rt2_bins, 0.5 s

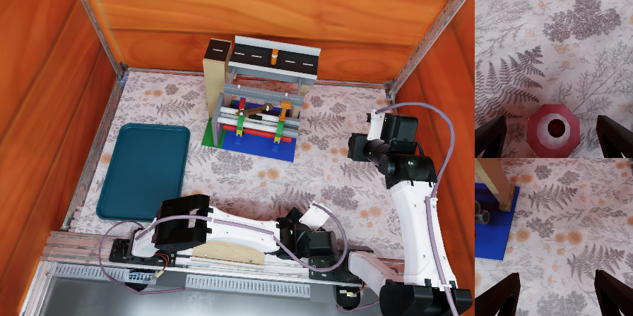R 309 -306 253, 69 0 -73, 0 -100 0, 59. L 124 -190 83, 60 -39 -70, -57 -82 -4, 71. Camera -135 19 940, 47 2 -88, 8 -100 2

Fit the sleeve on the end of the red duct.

0 128 128 128 128 128 128 87 128 128 129 127 128 128 54
